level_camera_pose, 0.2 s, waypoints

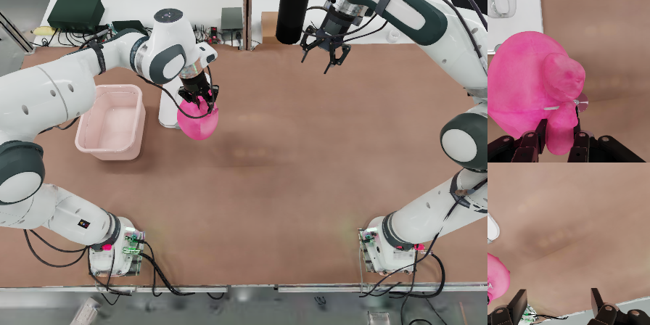R 223 694 648, -28 91 -29, 88 13 -46, 73. L -137 818 587, 12 99 -3, 99 -12 -6, 30. Camera 1144, 0 91 41, 100 0 0
R556674412472591471588513454073 L466704397512599497599488494030

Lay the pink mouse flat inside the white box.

R568673410478594475589509454073 L456703401503600496600498508000
